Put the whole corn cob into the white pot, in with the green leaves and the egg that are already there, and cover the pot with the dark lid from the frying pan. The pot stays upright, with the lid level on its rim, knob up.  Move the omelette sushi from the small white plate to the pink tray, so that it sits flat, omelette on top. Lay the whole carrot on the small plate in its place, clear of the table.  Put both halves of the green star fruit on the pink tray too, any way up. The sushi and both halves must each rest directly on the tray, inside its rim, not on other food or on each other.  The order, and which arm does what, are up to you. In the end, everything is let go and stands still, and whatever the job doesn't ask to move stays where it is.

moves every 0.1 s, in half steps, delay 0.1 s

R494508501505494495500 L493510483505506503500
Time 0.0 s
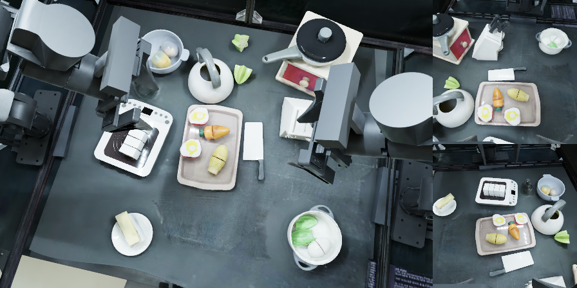C576 R528615282428566522528499596074 L468619297573568494491501400075

R486516503508488490500 L485520466508512509500
R476528505513480483500 L474532444513518514500
R470540504515474475500 L467544435518522519500
R473542499515474475500 L471542447518518517500
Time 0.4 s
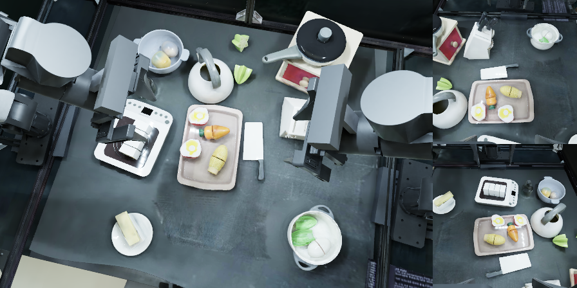C576 R525617284430569521523493597074 L465620288570571489481504402075

R473540497515472475500 L471548449520518518495
R473538499518470476500 L469554447521520522495
R474536501514472479500 L472552451519518523500
R476542501515468475495 L473550448519520523496
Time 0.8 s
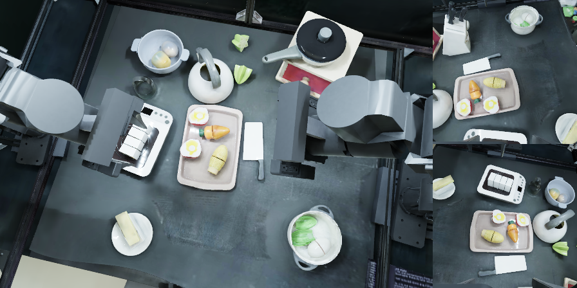C576 R521622284435574518509484598074 L459625278562577487468509406070

R473542499515466473495 L474544442518522521494
R473538495512468477500 L477540447516520519500
R473540495512466477500 L475546448516522521496
R471542496511464475500 L473550444516526521494
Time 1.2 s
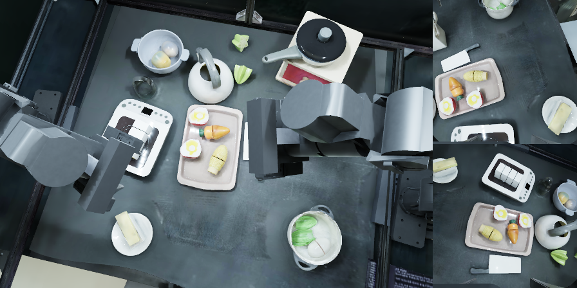C576 R517625285441579516496477597069 L455629270554583485457512410061

R475538495510468478500 L476546452516522519500
R473544495509464476495 L474552450515526522496
R473546495511462473495 L473556446515528524494
R475540495508466480500 L476548454512526520500
